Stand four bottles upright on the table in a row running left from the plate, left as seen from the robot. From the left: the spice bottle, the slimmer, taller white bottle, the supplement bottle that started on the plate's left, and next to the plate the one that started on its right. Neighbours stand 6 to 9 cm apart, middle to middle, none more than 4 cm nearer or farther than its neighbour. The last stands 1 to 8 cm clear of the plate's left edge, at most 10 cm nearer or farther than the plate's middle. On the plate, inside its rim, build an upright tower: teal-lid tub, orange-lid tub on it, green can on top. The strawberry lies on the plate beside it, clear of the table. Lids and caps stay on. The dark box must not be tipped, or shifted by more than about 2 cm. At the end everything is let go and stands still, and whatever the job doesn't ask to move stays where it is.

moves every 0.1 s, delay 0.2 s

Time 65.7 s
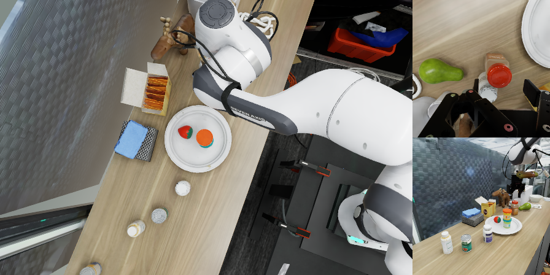C583 R503730331499600501429500430072e584620252

R503499498
R502499498
R501498499
R501498499
R501498499
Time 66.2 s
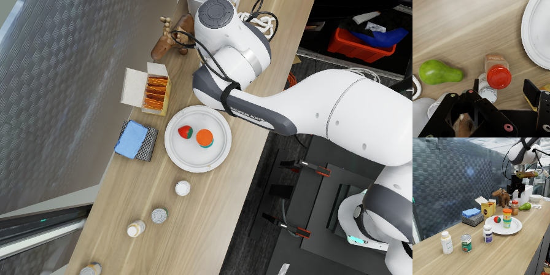C583 R504730330500600500429500430072e583620252

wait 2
R501505499
R501510499
R501521499
R501529499
R500533500
R498528502
R497525503
R496521503
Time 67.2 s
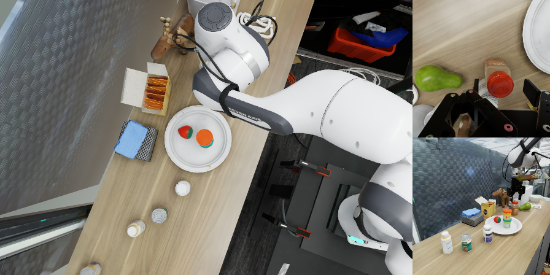C583 R505735329502600498428500430072e582622253

R496519503
R497518503
R497518502
R497517502
R497517502
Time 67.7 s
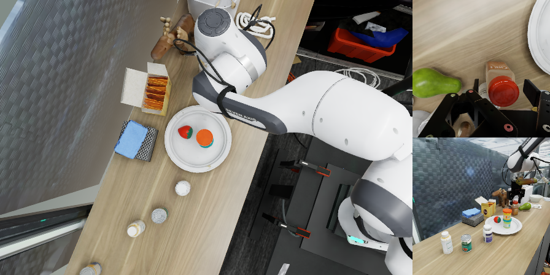C583 R505740330502600498428501430072e580624254

R496515502
R496513502
R496510502501499502500
R496508502501499502500
R496507502501499502500
